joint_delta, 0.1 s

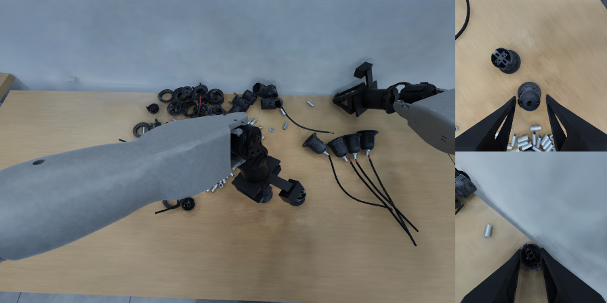R joints -31 -25 41 45 -20 -9 31, 730 -215 16, 55 50 -67, 67 -74 0, 35. L joints 32 40 -74 -95 -16 11 62, 386 43 52, -19 -35 -92, -83 55 -4, 53. Torso joints -171. Base. Head 0 62. Camera 247 121 573, 42 4 -91, 8 -100 -1

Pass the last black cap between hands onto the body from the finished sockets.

R500500500500500500500488 L500500501495500513495501 B500500500 E500500
